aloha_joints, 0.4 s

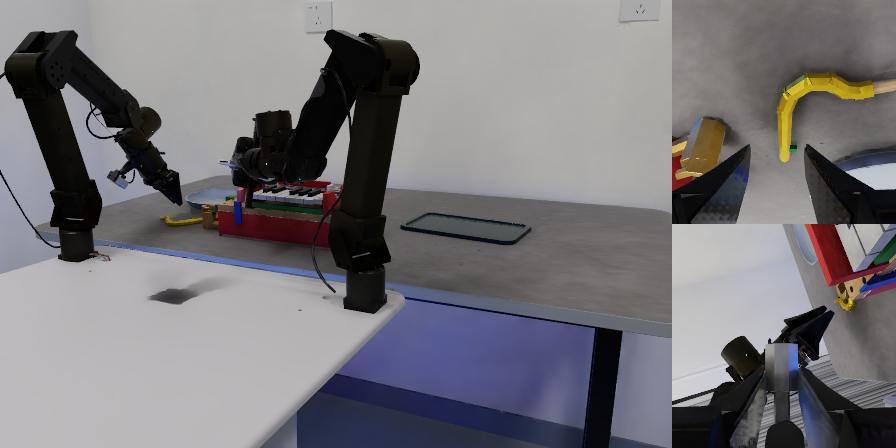R joints 66 78 26 45 6 104, 193 55 177, 51 85 -15, -31 1 -95, 20. L joints 9 72 40 -33 19 -144, 282 287 69, 41 -27 -87, 52 85 -2, 35. Camera -817 -631 371, 88 40 -26, 41 -91 -1
[0.159, 1.264, 0.701, -0.572, 0.339, -2.520, 0.41, 1.143, 1.366, 0.453, 0.786, 0.103, 1.817, 0.23]

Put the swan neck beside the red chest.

[0.130, 1.350, 0.659, -0.416, 0.313, -2.545, 0.40, 1.144, 1.366, 0.453, 0.786, 0.103, 1.817, 0.10]
